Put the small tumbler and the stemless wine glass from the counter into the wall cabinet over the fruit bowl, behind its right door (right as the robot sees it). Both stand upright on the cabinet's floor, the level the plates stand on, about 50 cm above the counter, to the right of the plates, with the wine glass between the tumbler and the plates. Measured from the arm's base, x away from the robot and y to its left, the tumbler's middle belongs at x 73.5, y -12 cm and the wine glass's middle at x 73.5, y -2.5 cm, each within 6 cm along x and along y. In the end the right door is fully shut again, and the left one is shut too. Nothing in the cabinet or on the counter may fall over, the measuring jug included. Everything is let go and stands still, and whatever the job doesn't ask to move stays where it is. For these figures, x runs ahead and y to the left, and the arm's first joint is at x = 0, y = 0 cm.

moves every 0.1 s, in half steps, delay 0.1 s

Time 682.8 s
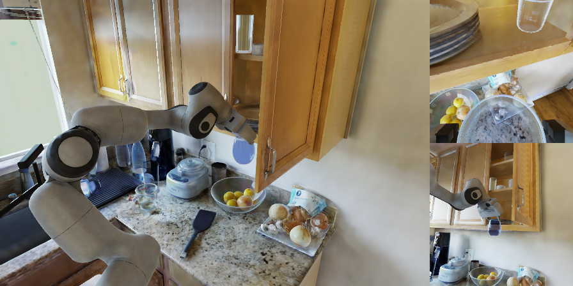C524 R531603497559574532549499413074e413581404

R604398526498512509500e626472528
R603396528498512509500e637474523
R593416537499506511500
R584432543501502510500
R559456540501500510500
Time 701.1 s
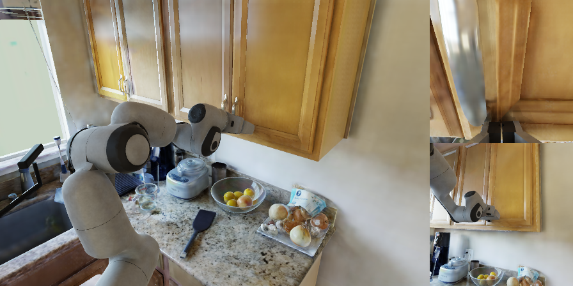C524 R523605524554543572581499441002e436573398

R503498503
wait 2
R500500500
hold
R499500498
R497500497
R497500495
R496500493
R496500493
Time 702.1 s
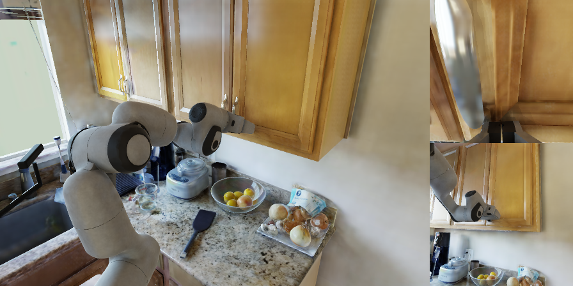C524 R523605525554543573581499441002e436573399

R495502495
R495504495
R495504495
R495504495
R495506495
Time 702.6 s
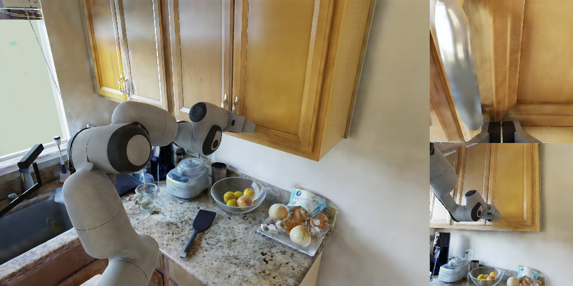C524 R523604524553543573581500441002e436573398

R497508497
R499508496
R499506496
hold
hold
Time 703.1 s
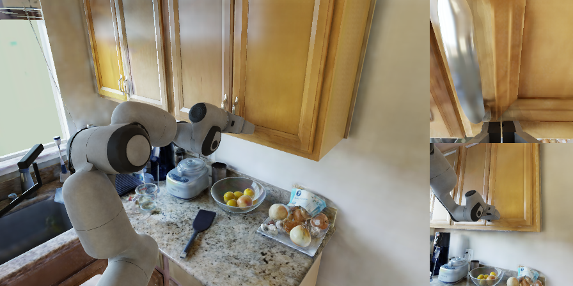C524 R523605524553544573581500441002e436573398

hold
hold
R486496479
R473496460
R463496446501502498540
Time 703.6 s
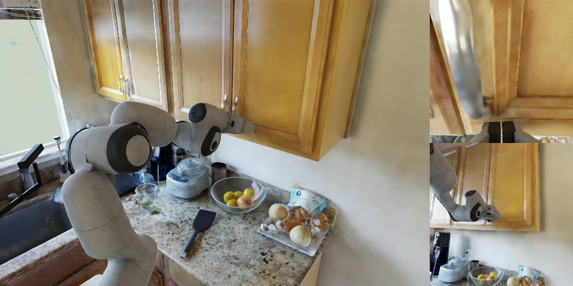C524 R522605523552544573581500442002e436573397

R458498443501502496540
R460496444499502496540
R469498453499502496540
R474498459499504496530
R478498466499504498516
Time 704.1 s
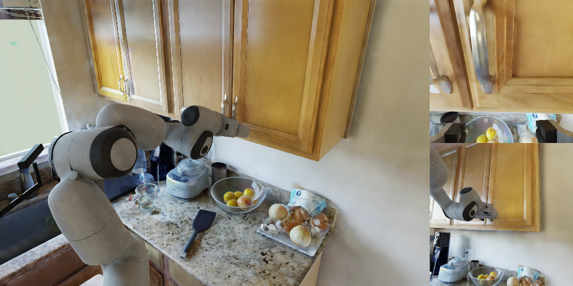C524 R516605515552544573581500442078e430572389

R481500470
R482500472
R483500474
R483500476
R484498478
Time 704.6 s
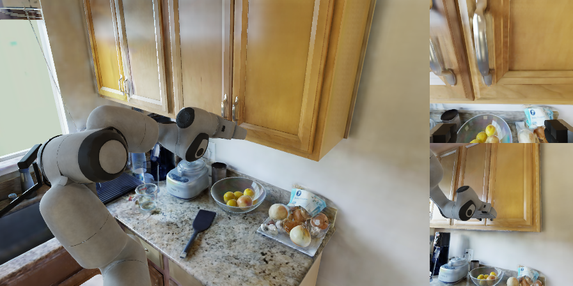C524 R514605511553543573581500441078e426572386

R487498483
R490500486
R493500489
R494500493
R495500495
